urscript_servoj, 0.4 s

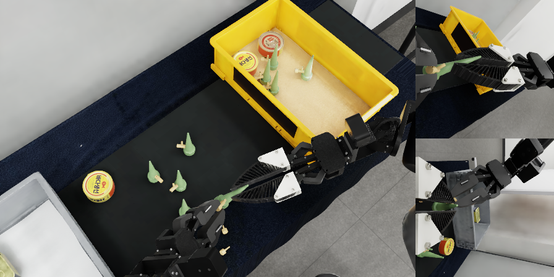R joints 3 -43 31 -88 -24 -21 41, 394 -29 208, 35 91 -24, 94 -35 6, 13. L joints -42 48 -84 -81 0 -27 -12, 393 24 198, 23 -86 -45, -81 8 -59, 12. Camera 172 233 1117, 35 -29 -89, -64 -77 0
servoj([0.0445, -0.7523, 0.5419, -1.5316, -0.4124, -0.3654, 0.7117]) # right
rq_move(214) # right
servoj([-0.7386, 0.8407, -1.4719, -1.4126, 0.0046, -0.4773, -0.2139]) # left
rq_move(220) # left

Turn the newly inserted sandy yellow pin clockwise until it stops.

servoj([0.0432, -0.7513, 0.5420, -1.5287, -0.4140, -0.3665, 0.7136]) # right
rq_move(255) # right
servoj([-0.7402, 0.8373, -1.4734, -1.4076, 0.0040, -0.4792, -0.2157]) # left
rq_move(180) # left
